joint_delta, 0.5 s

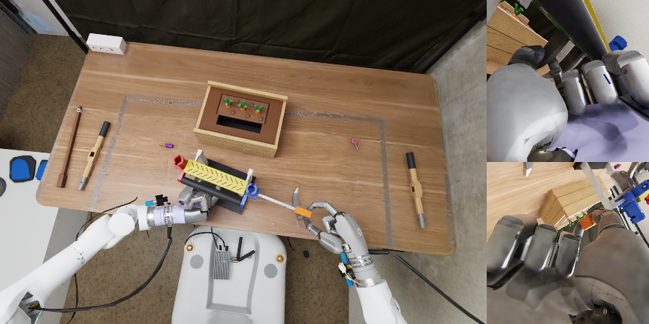R joints -103 -46 14 -119 2 16 -2, 398 -222 164, 29 80 -52, -93 36 3, 17, tips -60 -147 228, -57 -173 229, -30 -142 132, -10 -145 128, 10 -152 121. L joints 37 55 59 -84 159 46 28, 490 63 115, 90 -36 26, -38 -93 3, 5, tips -50 165 210, -50 180 213, -24 158 120, -4 160 116, 15 166 107. Camera 337 -46 882, 26 2 -96, 8 -100 0

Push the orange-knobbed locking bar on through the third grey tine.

R513502483485491479492483t500500500r500500500l500500500 L500500500500500500500495t500500500i500500500r500500500
